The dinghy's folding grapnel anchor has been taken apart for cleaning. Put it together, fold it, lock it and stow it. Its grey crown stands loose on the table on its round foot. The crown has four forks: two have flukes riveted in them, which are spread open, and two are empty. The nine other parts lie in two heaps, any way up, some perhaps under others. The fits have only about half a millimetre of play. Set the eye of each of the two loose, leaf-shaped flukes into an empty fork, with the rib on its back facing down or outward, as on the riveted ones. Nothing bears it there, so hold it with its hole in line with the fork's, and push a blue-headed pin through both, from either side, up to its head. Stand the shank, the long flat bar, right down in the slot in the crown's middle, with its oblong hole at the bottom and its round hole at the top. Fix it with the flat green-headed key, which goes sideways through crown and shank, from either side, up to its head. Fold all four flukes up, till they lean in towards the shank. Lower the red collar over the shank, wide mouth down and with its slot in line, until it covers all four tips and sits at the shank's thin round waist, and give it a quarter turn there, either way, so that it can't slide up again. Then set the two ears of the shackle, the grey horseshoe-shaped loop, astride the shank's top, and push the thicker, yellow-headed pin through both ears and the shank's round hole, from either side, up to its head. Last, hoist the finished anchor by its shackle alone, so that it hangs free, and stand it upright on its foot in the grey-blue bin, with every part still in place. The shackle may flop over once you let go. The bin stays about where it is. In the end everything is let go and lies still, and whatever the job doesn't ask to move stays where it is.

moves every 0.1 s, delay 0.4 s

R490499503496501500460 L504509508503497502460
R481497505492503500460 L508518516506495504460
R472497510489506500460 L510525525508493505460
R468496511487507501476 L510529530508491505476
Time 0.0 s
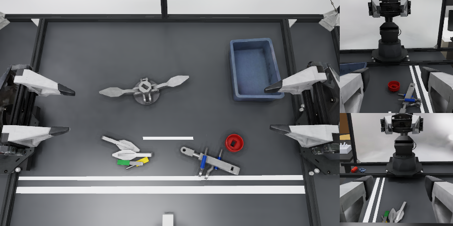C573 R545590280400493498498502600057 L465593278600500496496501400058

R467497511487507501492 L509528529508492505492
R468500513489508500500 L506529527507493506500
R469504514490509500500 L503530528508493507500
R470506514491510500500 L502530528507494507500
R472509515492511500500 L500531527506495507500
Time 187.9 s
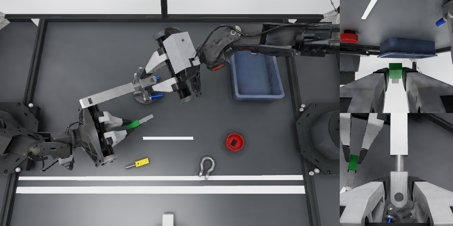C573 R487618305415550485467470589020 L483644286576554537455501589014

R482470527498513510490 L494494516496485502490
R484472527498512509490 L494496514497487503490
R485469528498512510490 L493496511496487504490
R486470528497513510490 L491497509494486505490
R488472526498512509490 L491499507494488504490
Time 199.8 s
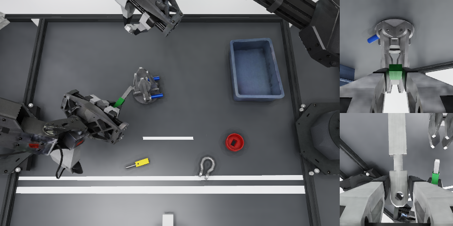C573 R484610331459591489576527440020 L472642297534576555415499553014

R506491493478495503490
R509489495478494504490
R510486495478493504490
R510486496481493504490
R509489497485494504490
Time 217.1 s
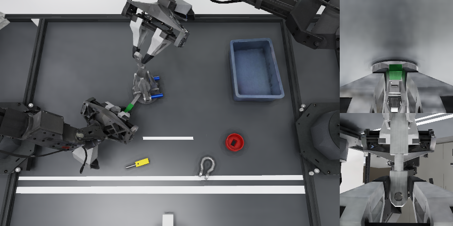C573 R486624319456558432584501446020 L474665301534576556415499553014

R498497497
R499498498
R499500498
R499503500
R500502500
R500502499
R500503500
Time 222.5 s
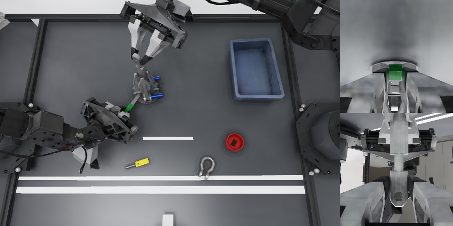C573 R485625319456557431584500446020 L474665301534576556415499553014

R501502499
R500502500
R501502500
R500500500
hold
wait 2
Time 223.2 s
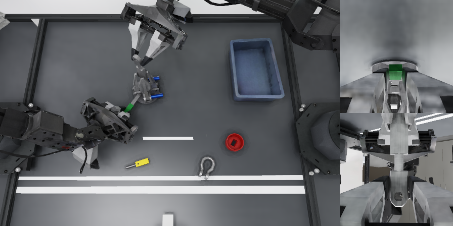C573 R485626318456557431584500446020 L474665301534576556415499553014

R501499501
R500499500
R501496500
R501492500501501500490
R501491500
R501493500
R502493502
R501492501
R501493501
R501492501
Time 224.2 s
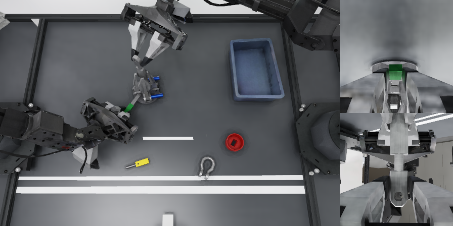C573 R485626318456558431584500446020 L474665301534576556415499553014

R501493501
R501494501
R501498502
R500502500
R500502500
hold
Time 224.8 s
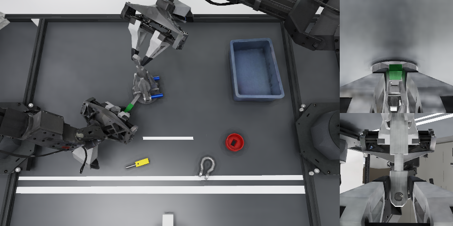C573 R485625318456558432584500446020 L474665301534576556415499553014

hold
hold
hold
R497498502500500502490
R495497503501500502490
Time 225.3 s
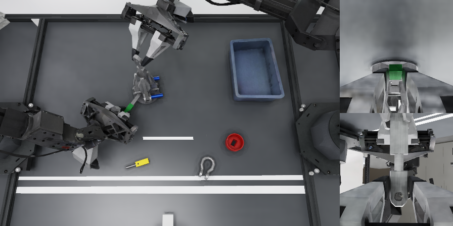C573 R485625318456558431584500446020 L474665301534576556415499553014

R494496503
R496502503
R498508501
R500512499499500498490
R500513499498500497490
R500512499
R500513500
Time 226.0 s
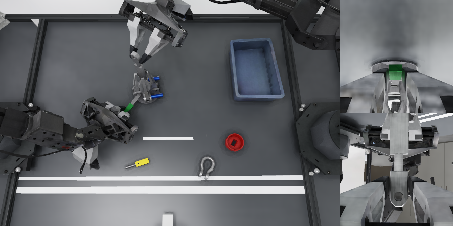C573 R485623319454558432584503446020 L474665301534576556415499553014

R500515500
R499519500
R499516500
R499518500
R499518500
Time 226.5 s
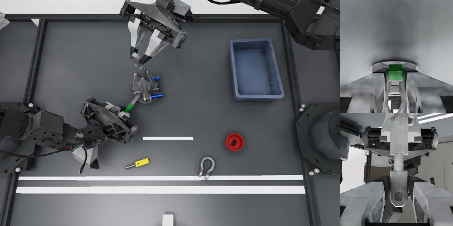C573 R485624318455558432584502446020 L474665301534576556415499553014

R499517500
R499520500
R500522500
R500500500500500500490
R500500500
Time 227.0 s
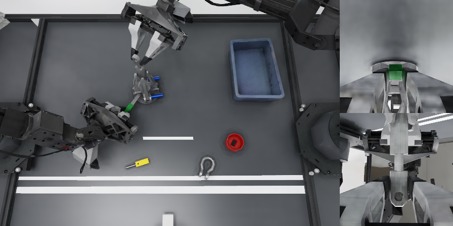C573 R485626319454557432584502445020 L474665301534576556415499553014

hold
R500502500
hold
R499499501
R499497500499499499490
R499494500498499499490
R499497500
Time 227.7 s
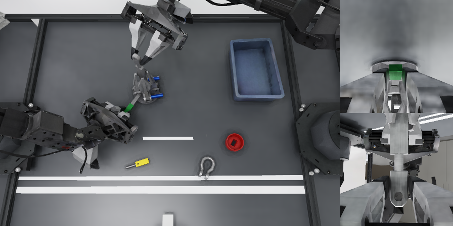C573 R485626319454556432583502445020 L474665301534576556415499553014

R499503500
R498505501
R498506500
R498506501
R498506500
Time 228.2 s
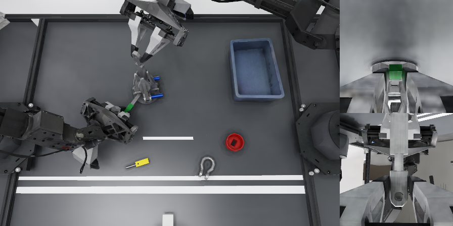C573 R485623319455557431584502446020 L474665301534576556415499553014

R499505500
R499504500
R499505500
R499505500
R500503500
R500502500
hold
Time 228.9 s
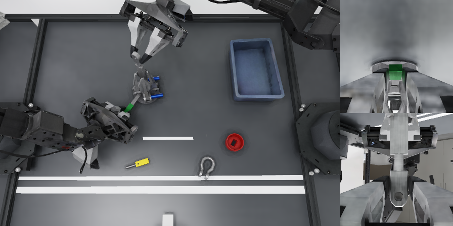C573 R485624319455556431584501446020 L474665301534576556415499553014

hold
R501502501
hold
hold
hold
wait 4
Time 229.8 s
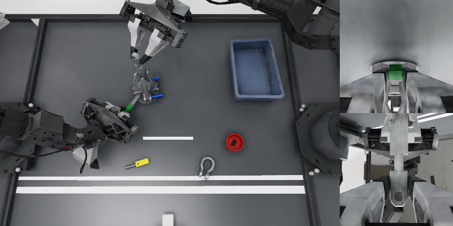C573 R485625319455556431584500446020 L474665301534576556415499553014

hold
R501500499
R502500498
R502501498
R502502499
R501503499
R501506499
R500500500500500500490
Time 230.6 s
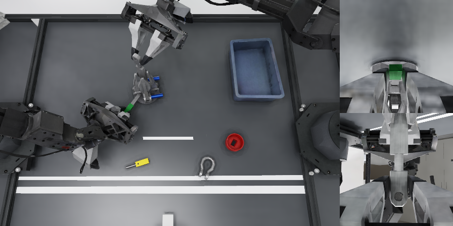C573 R485626319455556430584500446020 L474665301534576556415499553014

R500500500
hold
hold
R500500499
R500499499
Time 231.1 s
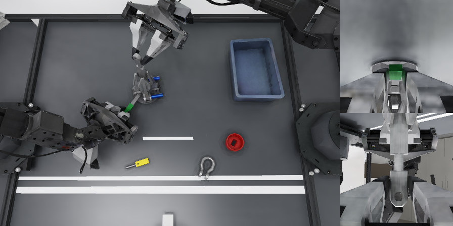C573 R485626319454555430584501445020 L474665301534576556415499553014

R499496498501499499490
R499492497502499498490
R498492497
R498496497
R498497497
R498497497
R498498497
R499500498
R499499498
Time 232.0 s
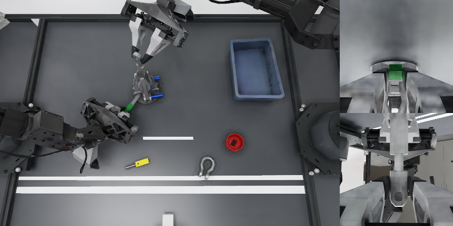C573 R485624319455557431584500446020 L474665301534576556415499553014

hold
R500502500
R500504500
R500504501
R500504501
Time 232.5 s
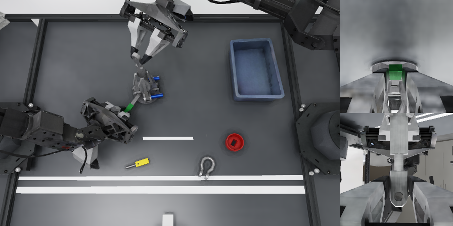C573 R485624318456557431584500446020 L474665301534576556415499553014

R500503500
R500503500
R501503500
R500503500
R501503500
R501502500
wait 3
R500503498
R500505498
R500504499
R500504498
R500505499
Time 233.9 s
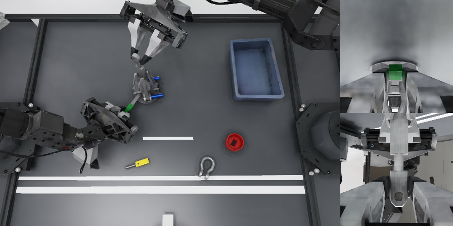C573 R485625318456557431584500446020 L474665301534576556415499553014

R500500500
R500500500500500500490
hold
hold
R500500501
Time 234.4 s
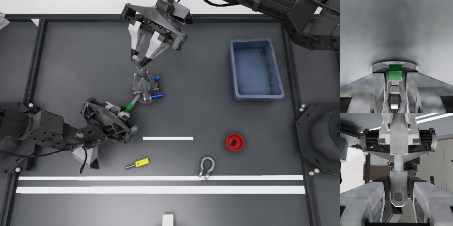C573 R485626318455556431584500446020 L474665301534576556415499553014

R500498501
R501495501
R502492502499499501490
R502492503
R500493504
R499494505
R499495504
R500495505
R500495504
R500496504
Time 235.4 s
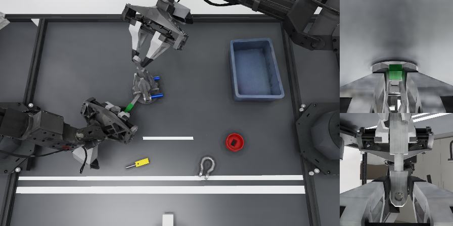C573 R485625317457556429585499447020 L474665301534576556415499553014

R500496503
R500500502
R500503500
R499502499
R500503498
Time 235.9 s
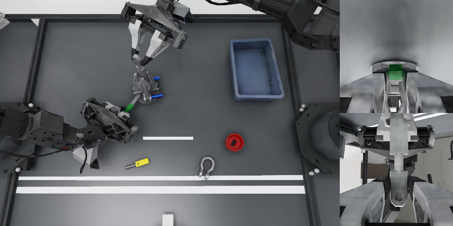C573 R485624318456555429585500447020 L474665301534576556415499553014

R500503498
R500503499
R500503499
R500503498
R500502499
R501502499
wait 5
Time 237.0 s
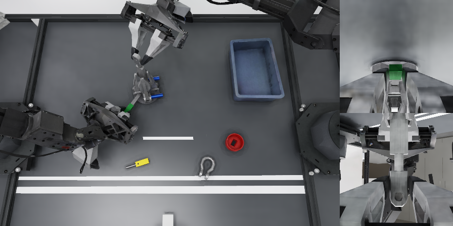C573 R485625318455555430584500446020 L474665301534576556415499553014

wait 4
R501501501
R502502502
R502504503
R501504501
R500505502
R500505501
R500509500
R500511501
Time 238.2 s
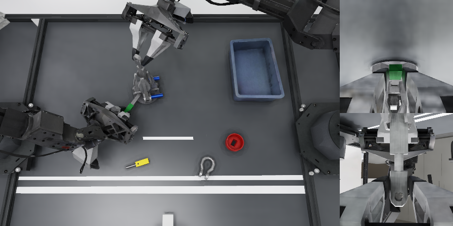C573 R486626319456555430585500447020 L474665301534576556415499553014

R500500500500500500490
R500500500
R501502501
hold
R500501501
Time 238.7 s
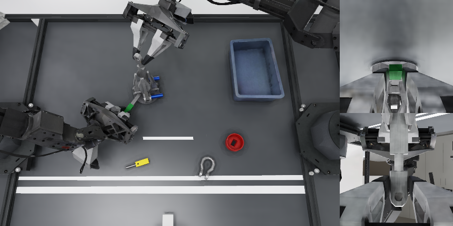C573 R486626319454554429584500446020 L474665301534576556415499553014

R500500500
R499496499502500499490
R499494498503500498490
R499494498503500498490
R499494498
R499494498
R499493499
R499494498
R498495498
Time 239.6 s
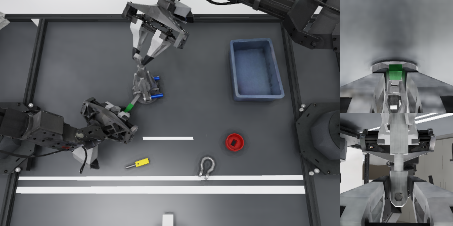C573 R486626319456556430584500446020 L474665301534576556415499553014

R498494497
R499495498
R500499499
R500501500
hold
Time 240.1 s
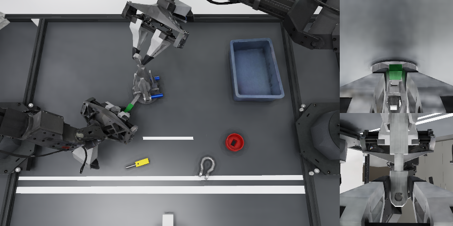C573 R486625319456557431584499446020 L474665301534576556415499553014

hold
hold
hold
hold
hold
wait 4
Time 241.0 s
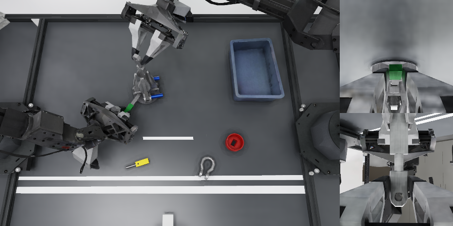C573 R485625319456557431584500446020 L474665301534576556415499553014

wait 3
L497497498500501500490
L496493495500503501490
L494479495
L495466493
L496458494
L498454495
L501458495
L502464495499500497490
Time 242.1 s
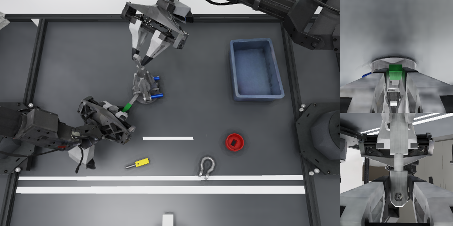C573 R485625318456557431584500446020 L473662300533577555416497555014

L503477495
L504487497
L505493496
L505493496
L504494497
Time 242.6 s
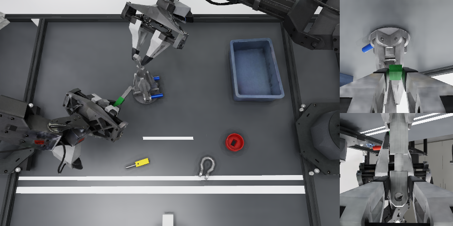C573 R485625318456557431584500446020 L471647299533577555416497555014

L505494497
L504496498
L503497498
L501498499
hold
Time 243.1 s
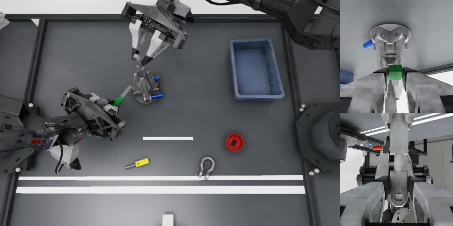C573 R485625318456557431584500446020 L471645299533577555416498555014

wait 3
R501499503499501501490
R501498506497502502490
R501499506498502502490
R502501504497502501490
R501500502497501502490
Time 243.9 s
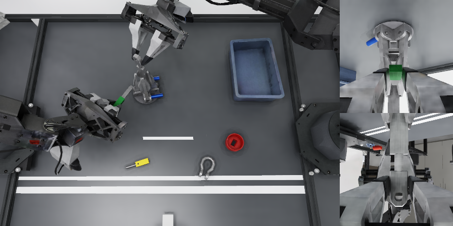C573 R485625318456556430584500446020 L472644298535576554417499555014

R501500501497501502490
R500500501496501502490
R500500499498500502490
R500502496499499500490
R499503496
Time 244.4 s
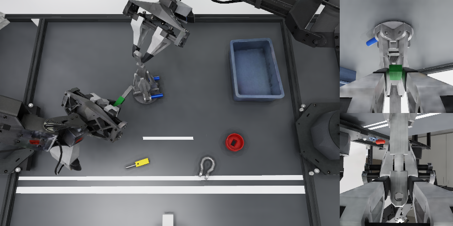C573 R486624320453552429583501445020 L472644298535576554417499555014

R500502498
R500502497
R500502497
R500503497
R500502498
R500503498
R500502497
R500502498
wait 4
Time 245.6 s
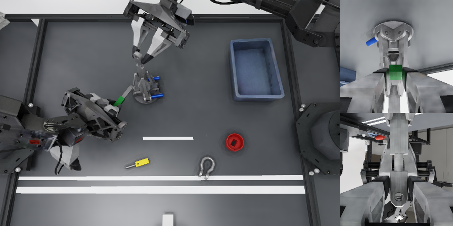C573 R486624319452550428583500445020 L472644298535576554417499555014

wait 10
R499502500
R499503500
R500505500
R500506500
R500508500
R500508500
R499509500
R500511500
R500510500
R500511500
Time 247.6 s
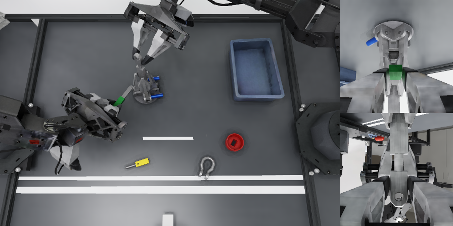C573 R485626319452550428583500445020 L472644298535576554417499555014

R499514500
R499512500
R499513501
R500514501
R500513501
